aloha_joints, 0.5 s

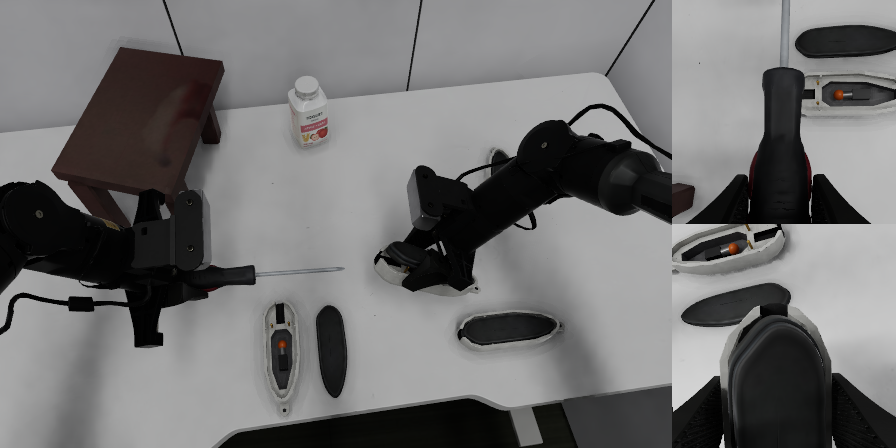R joints 13 106 -64 44 59 -89, 301 -100 122, -8 60 -80, 97 -15 -21, 50. L joints -14 82 -58 -25 54 93, 286 162 177, 18 -41 -89, -98 1 -20, 32. Camera 29 29 693, 52 -6 -86, -11 -99 0
[-0.240, 1.440, -1.007, -0.439, 0.950, 1.616, 0.32, 0.220, 1.844, -1.124, 0.762, 1.034, -1.553, 0.50]

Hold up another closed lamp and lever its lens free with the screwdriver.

[-0.279, 1.428, -1.118, -0.267, 1.056, 1.468, 0.18, 0.354, 1.977, -1.380, 0.476, 1.014, -0.870, 0.36]
